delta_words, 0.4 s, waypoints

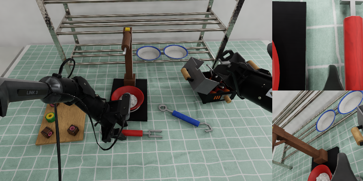R 221 285 330, -30 34 89, 73 68 -1, 36. L -47 508 297, 50 87 -3, -7 1 -100, 43. Camera 528, 0 72 69, 100 1 0

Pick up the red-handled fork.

R left 48 up 8 away 20 tipaway 1 ccw 1 tipleft 20 open 1 L left 1 up 3 tipnear 1 ccw 1 close 43
